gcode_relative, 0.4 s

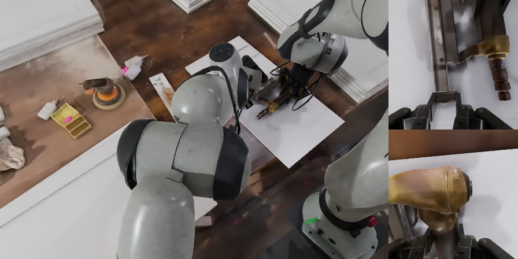R 393 -473 34, 1 20 -98, -100 -2 -1, 37. L 466 -329 26, -2 -35 -93, -100 4 1, 30. Camera 17 175 962, 42 -27 -87, -55 -84 0

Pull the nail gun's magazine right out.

T1 G91 G1 X0.5 Y-1.1 Z0.0 A0.0 B0.0 C0.3 S0.0
T2 G91 G1 X0.7 Y15.0 Z0.5 A0.4 B0.1 C-0.1 S0.1
